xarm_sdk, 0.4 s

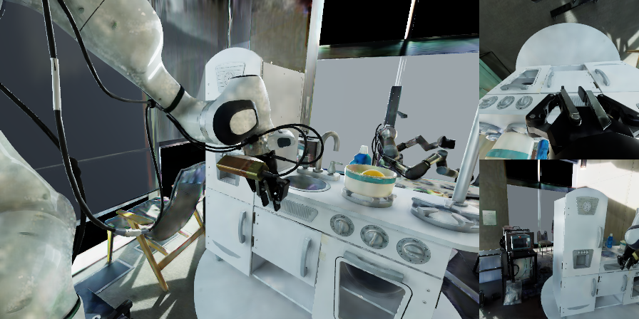R 461 -173 432, 27 -15 -95, 31 95 -6, 39. Camera -84 -362 699, 85 46 -24, 48 -87 3
arm.set_servo_cartesian([461.3, -172.6, 432.0, -176.2, 17.5, 163.1])
arm.set_gripper_position(373)

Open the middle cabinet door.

arm.set_servo_cartesian([456.1, -209.6, 380.8, -177.4, 16.7, 165.3])
arm.set_gripper_position(382)
